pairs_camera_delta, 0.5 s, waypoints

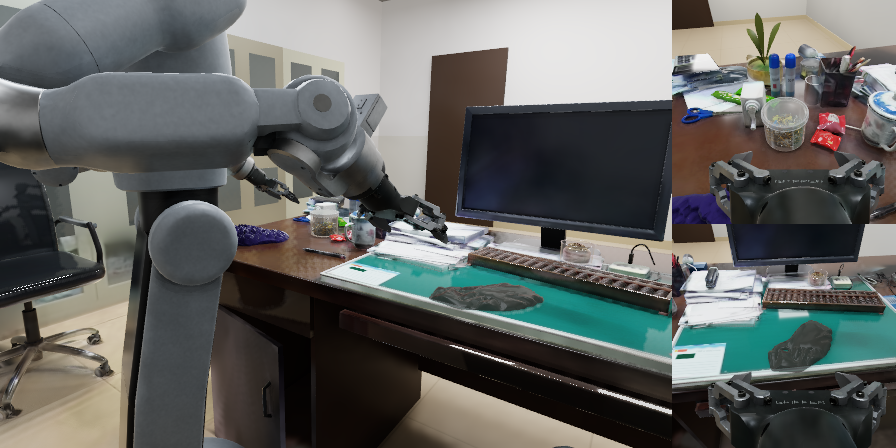R 131 19 661, 55 45 71, 73 15 -66, 102. L -142 -72 1279, 63 46 63, 63 17 -76, 102. Camera 313, 0 -98 -21

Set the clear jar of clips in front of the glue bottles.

L: position x=+89 y=+57 z=+94 rotation rx=+0.6 ry=-16.2 rz=-4.0
